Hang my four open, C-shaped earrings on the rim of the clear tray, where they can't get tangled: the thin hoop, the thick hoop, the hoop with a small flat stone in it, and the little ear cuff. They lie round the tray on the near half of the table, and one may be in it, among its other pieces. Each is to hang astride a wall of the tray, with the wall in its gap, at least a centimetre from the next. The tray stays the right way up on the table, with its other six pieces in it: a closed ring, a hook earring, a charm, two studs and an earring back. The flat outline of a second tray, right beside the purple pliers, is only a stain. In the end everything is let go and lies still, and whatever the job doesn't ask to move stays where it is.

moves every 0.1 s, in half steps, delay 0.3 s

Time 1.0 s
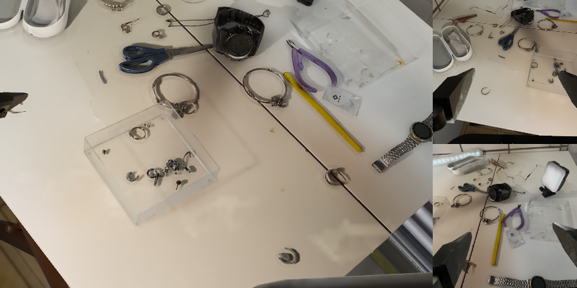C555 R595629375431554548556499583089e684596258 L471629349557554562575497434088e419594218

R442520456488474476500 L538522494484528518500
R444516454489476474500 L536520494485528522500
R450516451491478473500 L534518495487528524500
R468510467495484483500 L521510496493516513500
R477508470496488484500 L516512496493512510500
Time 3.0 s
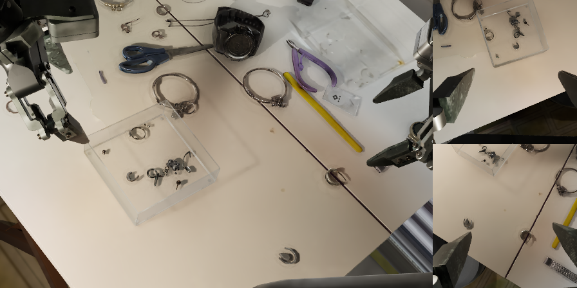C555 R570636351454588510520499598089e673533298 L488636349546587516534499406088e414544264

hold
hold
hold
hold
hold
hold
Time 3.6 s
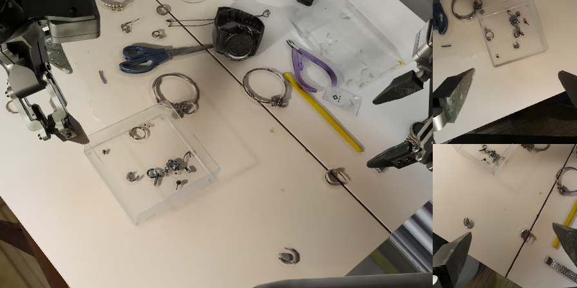C555 R570636351455589510520499598089e672532298 L488636348546587516534499406088e414543264

hold
hold
L520522503507506507460
L539544507512514516460
L541544494508514514460
L537546495510514516463
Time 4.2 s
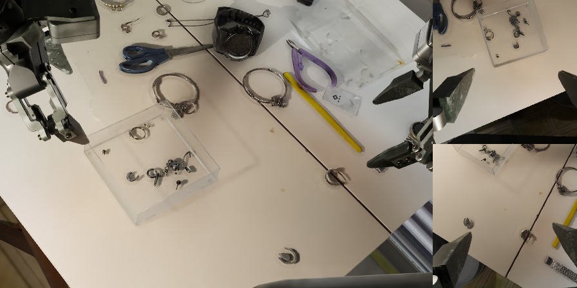C555 R570636351455589510520499598089e672532298 L489637350544588519534503406080e416542267

L537556501512514519475e535468566
L536548494508512514486e535468560
L514526489518550516500
L503510494529588522500
L497504494532600525500
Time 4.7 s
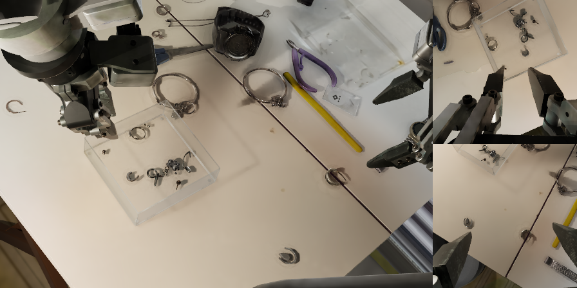C555 R570636351455589510520499598089e672532298 L499648351534591523521517404024e421536278

L497502497532600525500
L496502496532600525500
L497500497535600525500
L497500497533600523500e494506494
L499502496532600525500e489516494
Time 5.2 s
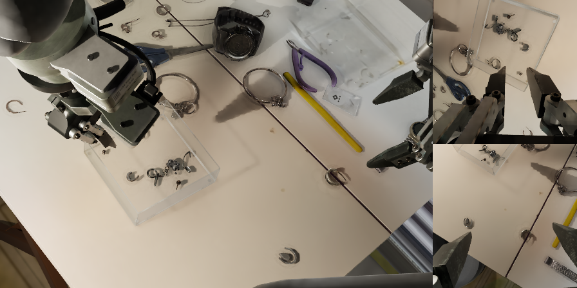C555 R570636351455589510520499598089e672532298 L500649352534592521435539435024e426530282

L501500501533598523500
L503500500532600522500
L516520499522562520500
L521536502514524517500e536482552
L527538496508514514500e545476559
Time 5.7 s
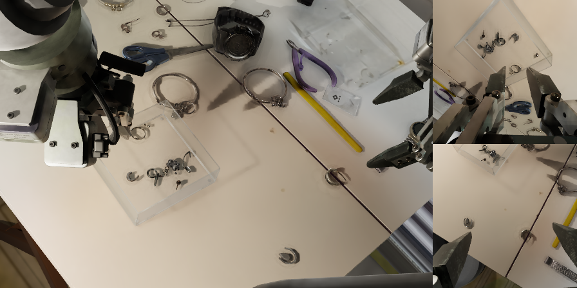C555 R570636351455589510520499598089e672532298 L501648352531593519407525528024e426530283

L513526496505508509500
L510524499504506507500
L508522500505506509500
L511520500504506507500
L510516499503504506500
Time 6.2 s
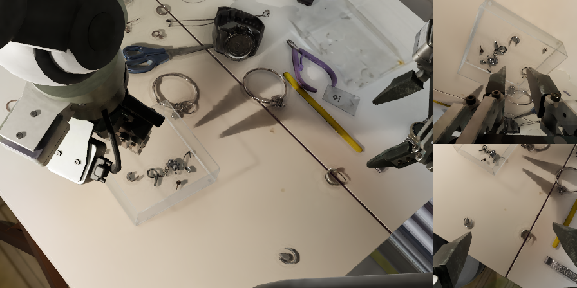C555 R570636351455589510520499598089e672532298 L505655352524594524410512542024e431529291

L507516502503504506500
L508514500503504506500
L510514502506504506500
L510512502504504504500
L504508499
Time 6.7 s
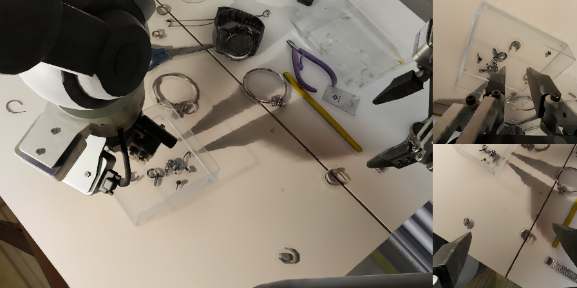C555 R570636351455589510520499598089e672532298 L507659352519595525411505546024e435529297

hold
hold
hold
L500506503
L499512501
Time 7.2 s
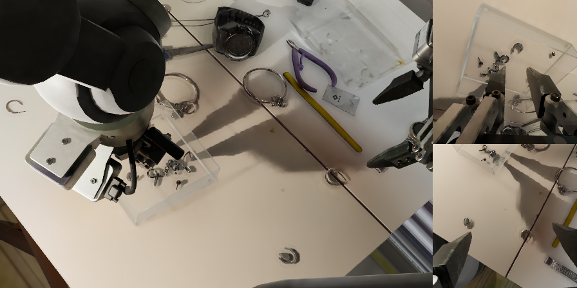C555 R570636351455589510520499598089e672532298 L508661352517595526412503548024e437530300

L499512501
L497514500
L497516500
L496514498
L497514500
L497514500
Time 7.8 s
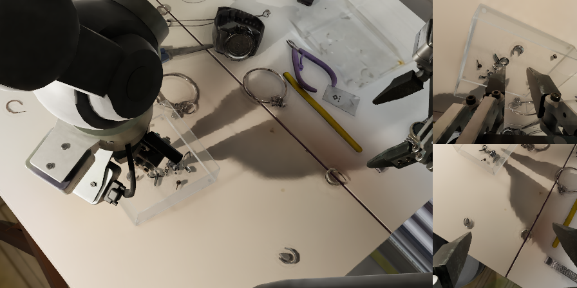C555 R570636351455589510520499598089e672532298 L509663352518595527412503548024e437531301

L497514500
L497514500
L497514500
L496514498
L496514498
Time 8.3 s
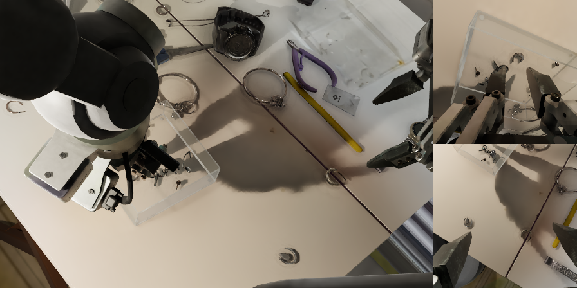C555 R570636351455589510520499598089e672532298 L508666352518595527412503548024e437533303

L497516500
L497514500
L497508500
L499504501
L500504503
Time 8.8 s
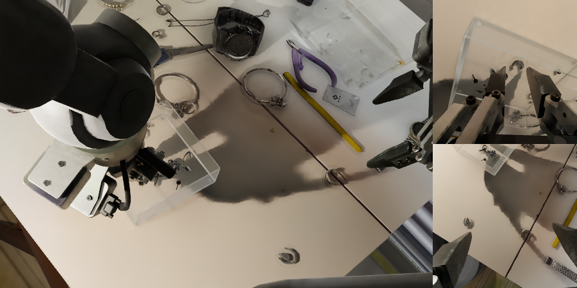C555 R570636351455589510520499598089e672532298 L508669352518595527412503548024e437535305

L500504503
L500504503
L500504503
L500504503
L500502503
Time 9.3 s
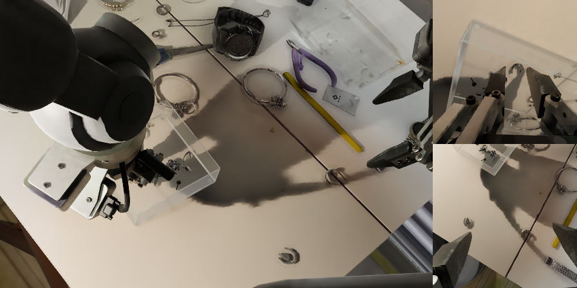C555 R570636351455589510520499598089e672532298 L508670352517595527412503548024e438536305

L500500500
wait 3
L501502501500500500491
L500502503500500500491
L499504501500500500493
hold
L499502499500500500494
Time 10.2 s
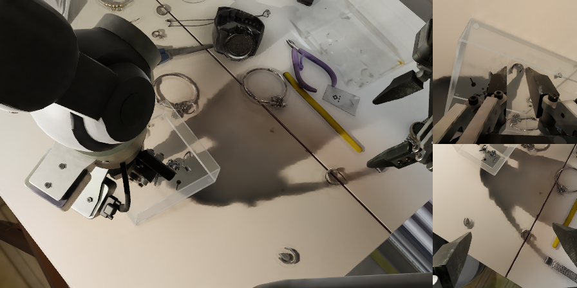C555 R570636351455589510520499598089e672532298 L508671352517595527412503548016e438536306

L499502499500500500494
hold
hold
hold
L499502499500500500505
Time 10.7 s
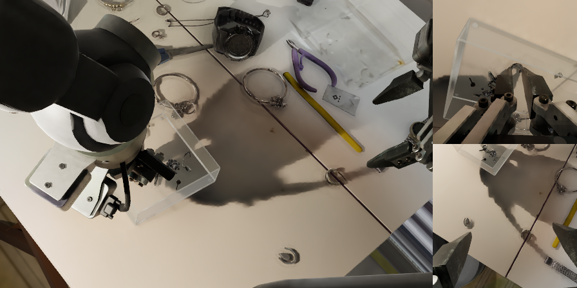C555 R570636351455589510520499598089e672532298 L508671353518595527412502548013e438535305

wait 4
L499494499
L499486499
L500470500
L503458503
L504450504
L504446504
L507452513506496483500
L508462523512492469500
L502478537514488465500
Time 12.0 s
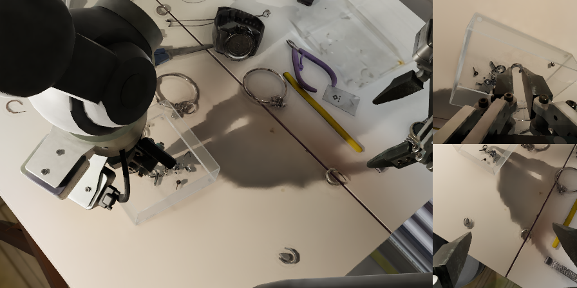C555 R570636351455589510520499598089e672532298 L507662352517595526412502547013e434533299

L505484548512490463500
L502496557511490465500
L497504555509490469500
L496504537505494479500
L498504530506494475500
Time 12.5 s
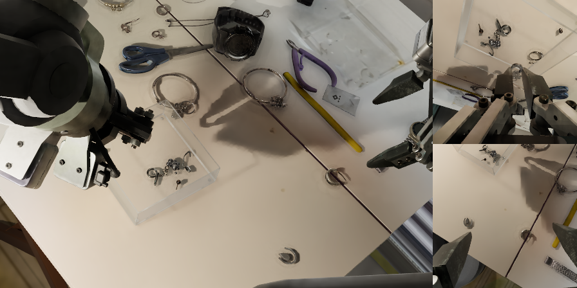C555 R570636351455589510520499598089e672532298 L509656361542582538413525543013e424539288

L504502533509494469500
L495508521505494479500
L497502511475464471500
L501494507449436455500
L503494503442428451500
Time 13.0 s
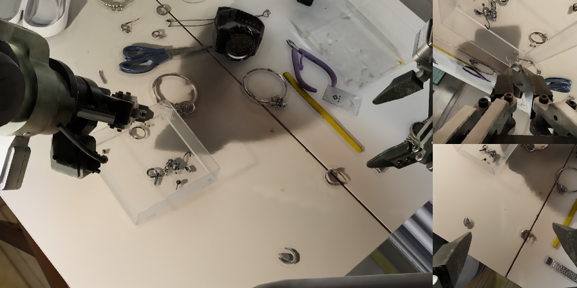C555 R570636351455589510520499598089e672532298 L508659368557569544418542540013e418550285

L503494503442428451500
L506494500440430449500
L503494503442428448500
L501494507443426449500
L500496506440428449500
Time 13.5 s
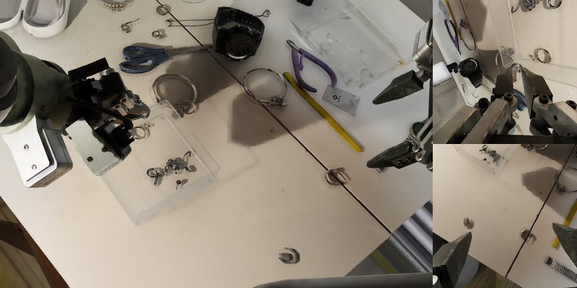C555 R570636351455589510520499598089e672532298 L507660368559568545447574458013e415556281

L503494503440430449500
L498494507442428451500
L500494506442428451500
L500494506442426451500
L500498514470458460500
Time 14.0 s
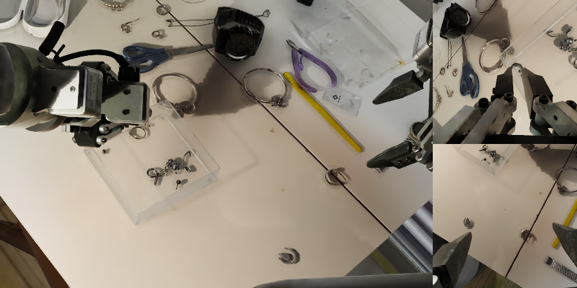C555 R570636351455589510520499598089e672532298 L507661367558566547525540412013e413562278

L502502517498488472500
L494510517503494477500
L497504511503496486500
L496506510503496486500
L500504511505498479500
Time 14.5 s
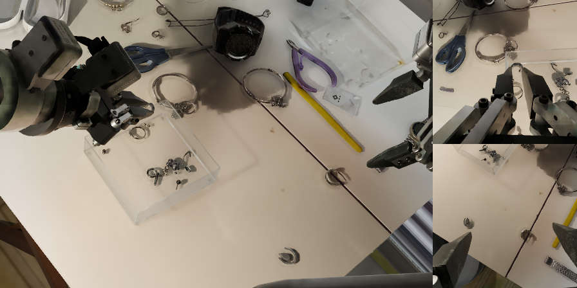C555 R570636351455589510520499598089e672532298 L508662368564558551560504420013e412567276

L496512510503496475500
L496510510503496486500
L498504504
L503494506
L503492506
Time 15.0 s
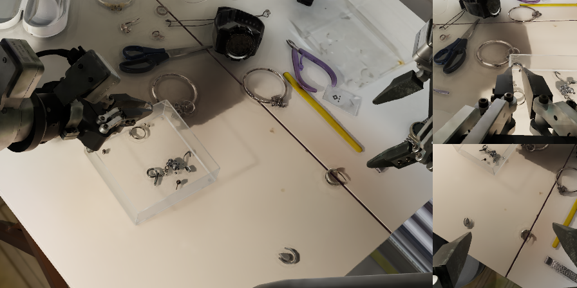C555 R570636351455589510520499598089e672532298 L507665370570546554563496422013e412571276

L503492506
L503492506
L501494504
L500496503
hold
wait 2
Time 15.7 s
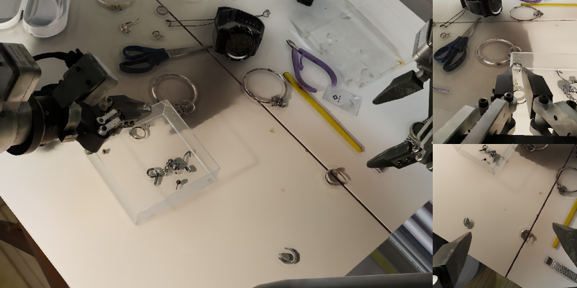C555 R570636351455589510520499598089e672532298 L507664370570545555563497422013e412572277

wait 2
L499500501
L498500504501502499500
L498506504
L497514503
L499518496
L499518496
L499520496
L499520496
L499514496
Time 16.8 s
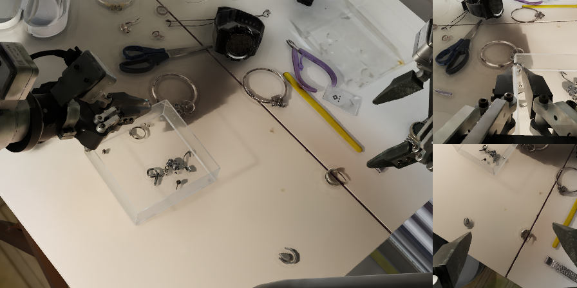C555 R570636351455589510520499598089e672532298 L507665371571544554562497421013e413572278

L499508496e503494509
L499506496497500500516e501494507
L499504499499500501516
L499502499500500500513
hold
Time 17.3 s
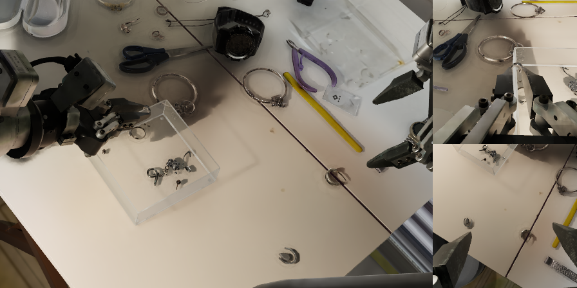C555 R570636351455589510520499598089e672532298 L507667371571544554562497421015e413573279

hold
hold
hold
hold
hold
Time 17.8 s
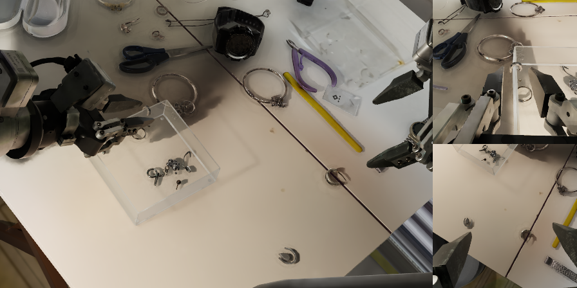C555 R570636351455589510520499598089e672532298 L507668371571545554562497421028e413572279

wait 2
L500490500
L500480500
L500466500
L503458500
L477468502493504513500
L453484503485510525500
L439490511485510531500
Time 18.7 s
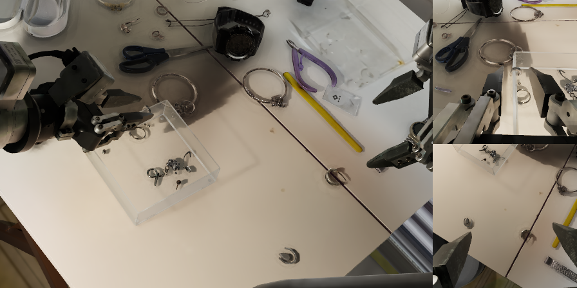C555 R570636351455589510520499598089e672532298 L507662371571545554562497421028e413570277

L436498511485510531500
L463500508519534537500
L486498508553558541500
L503502497560568540500
L504500496561568538500
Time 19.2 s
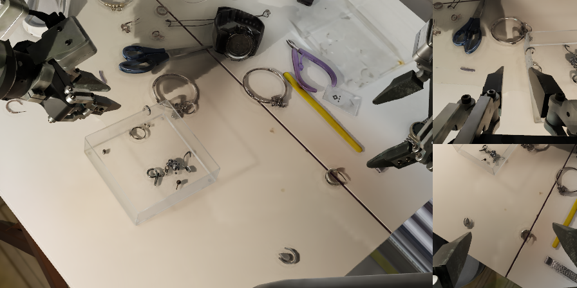C555 R570636351455589510520499598089e672532298 L494660372563566542548510413028e412563276

L504498499561568538500
L503500497559566538500
L504498499560568537500
L507498499561568538500
L504500499561566538500
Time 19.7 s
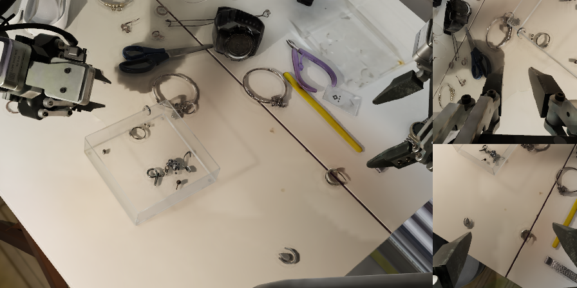C555 R570636351455589510520499598089e672532298 L494660373563567539478564427028e413561277

L507498496560568537500
L504500496560568537500
L501500499561566538500
L500500500561566538500
L503498497560566537500
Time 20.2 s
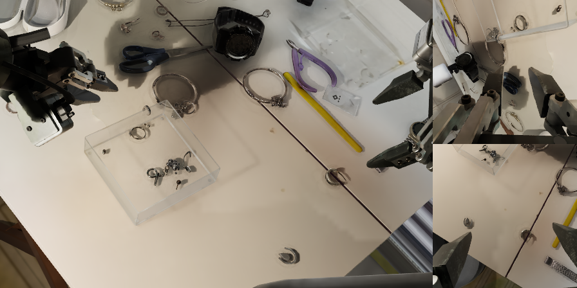C555 R570636351455589510520499598089e672532298 L495659373563568537426568502028e413560277

L504496499560566537500
L504498499561568538500
L504500499561568538500
L504500499560568540500
L477504499525546534500
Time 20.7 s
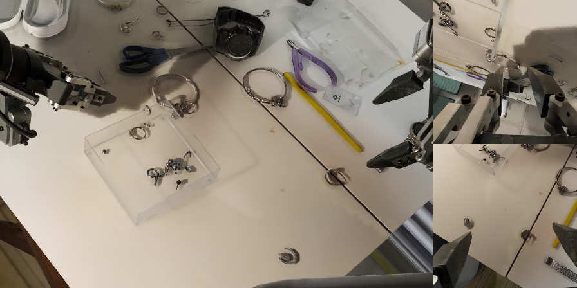C555 R570636351455589510520499598089e672532298 L496658373561569538435517575028e414558278

L452506502492522530500
L433504511487512524500
L428508511488510520500
L423516507488508520500
L455508507493504513500
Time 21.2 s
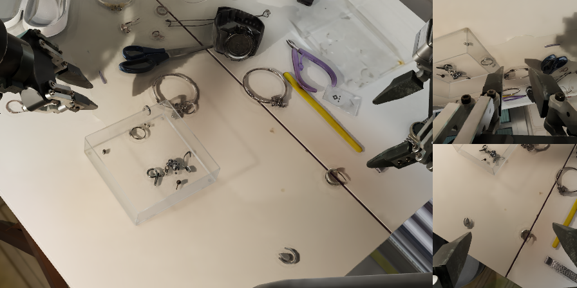C555 R570636351455589510520499598089e672532298 L490659372554579528468489594028e417553282

L462508506493504513500
L459510501490508513500
L457508505493508513500
L464508506493506510500
L474508502494504508500
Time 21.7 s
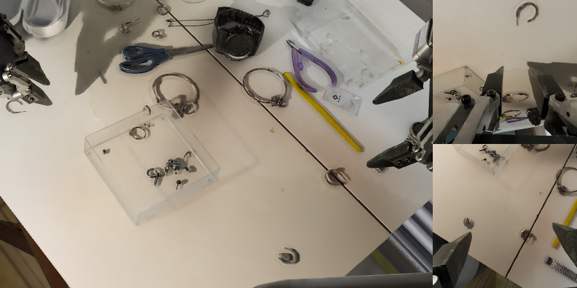C555 R570636351455589510520499598089e672532298 L477662373545588517474494597028e420548287

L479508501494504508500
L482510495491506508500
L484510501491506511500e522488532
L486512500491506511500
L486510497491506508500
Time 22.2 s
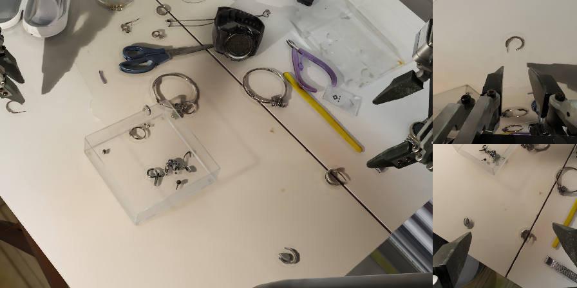C555 R570636351455589510520499598089e672532298 L470664374537592510479498598028e424546293

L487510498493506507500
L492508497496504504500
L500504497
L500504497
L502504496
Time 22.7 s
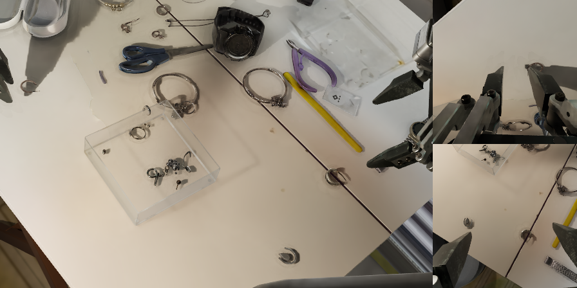C555 R570636351455589510520499598089e672532298 L467665374532595504483502599028e427545298

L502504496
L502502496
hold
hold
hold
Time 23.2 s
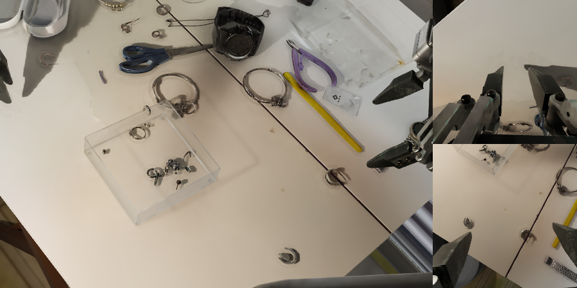C555 R570636351455589510520499598089e672532298 L467666374532595503483502599028e428545299

L508486523
L517470547500498500500
L521474568
L517492564
L512504550500496500500
L509500541
L506498536
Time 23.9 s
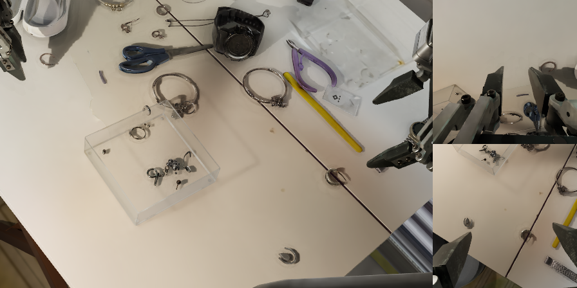C555 R570636351455589510520499598089e672532298 L471662384532595503483503599028e432545304

L504498524
L502504517
L504508516
L507510516
L505508514
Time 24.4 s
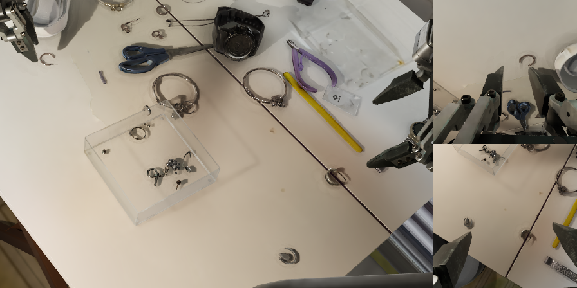C555 R570636351455589510520499598089e672532298 L473663390532595503482503598028e437548311

L504506516500498500500
L504506516
L504504513
L501502507
L501498504
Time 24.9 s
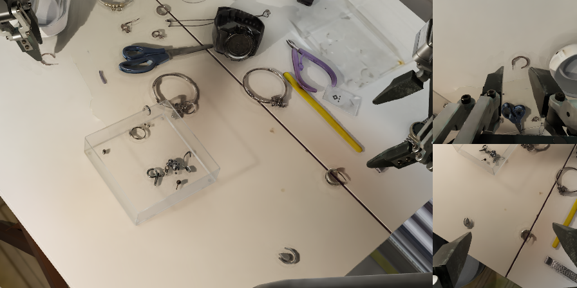C555 R570636351455589510520499598089e672532298 L474666393532595503481503598028e438550313

L501498504
L501498504
hold
hold
hold
L503504500
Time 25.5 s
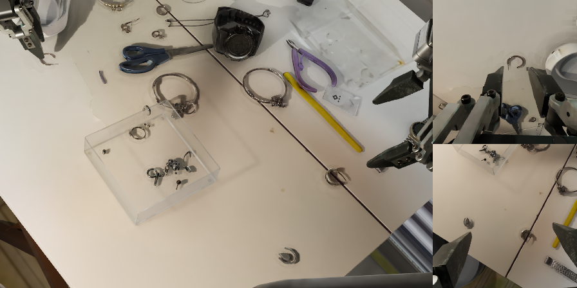C555 R570636351455589510520499598089e672532298 L474666394532595503481503598028e439551314

L506510500
L506510500501502501500
L504512502
L506512500501504499500
L504512499
L501512501500504500500
L504512504
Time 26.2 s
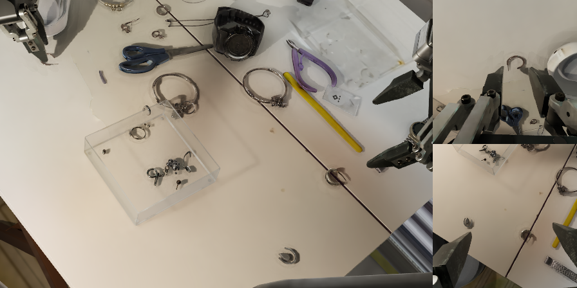C555 R570636351455589510520499598089e672532298 L476668394532595503482503598028e440552315

L506510503
L501506501
hold
L500502503
L501502501
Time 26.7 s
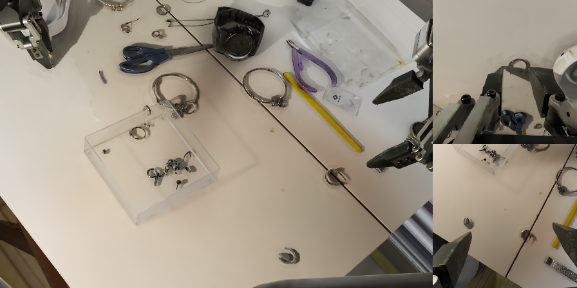C555 R570636351455589510520499598089e672532298 L477671394532595502484503599028e441553316

L500504500
hold
L500504500
L500506500
L499506499
L500500500
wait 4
L496502498500500500494
L493504496500500500494
L494504497500500500495
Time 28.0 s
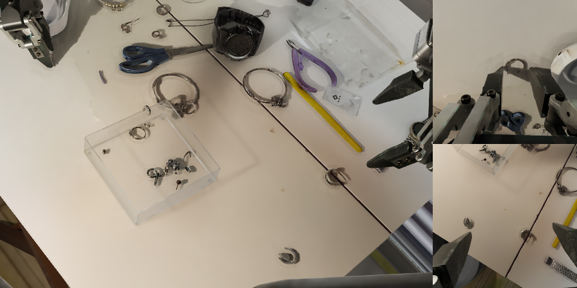C555 R570636351455589510520499598089e672532298 L477671395532595503484502599028e441554316

L496506496
L497506497
L497506497
L496506496
L496506496497500500500
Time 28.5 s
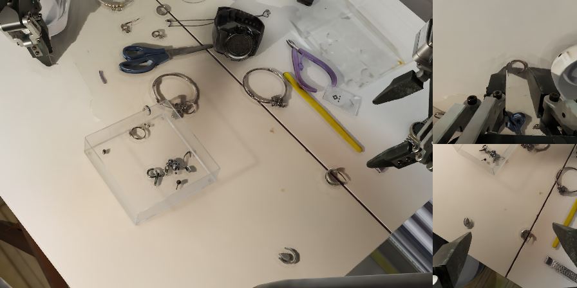C555 R570636351455589510520499598089e672532298 L476671395532595503484503599023e441554316

L497506497497500500493
L497506497497500500493
L497506497497500500495
L497506497
L497504497
L497504497500500500506
L497506497
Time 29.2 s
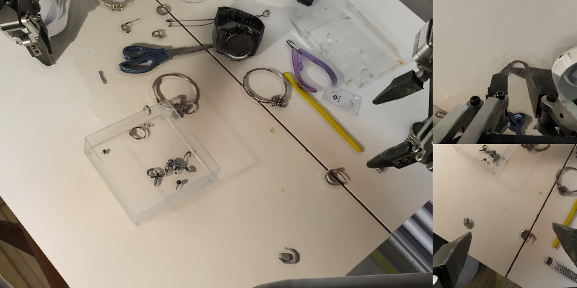C555 R570636351455589510520499598089e672532298 L476671395533594501485504599020e441554317

L497506497
L497504497
L497504497
L497506497
L497506497
L497504497
L497504497
L497498497
L497490497
L497474497
L497460500
L514458489510492490500
L530466474520486481500
L545474449519486476500
